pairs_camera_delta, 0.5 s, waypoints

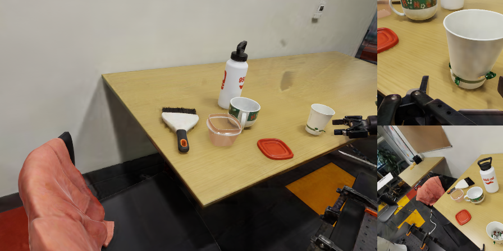R 567 7 1004, -89 5 45, 39 -42 82, 87. Camera 534, 12 -83 -54

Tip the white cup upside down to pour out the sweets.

position x=+2 y=-10 z=+19 rotation rx=+2.8 ry=+1.7 rz=+1.6 grip=-1
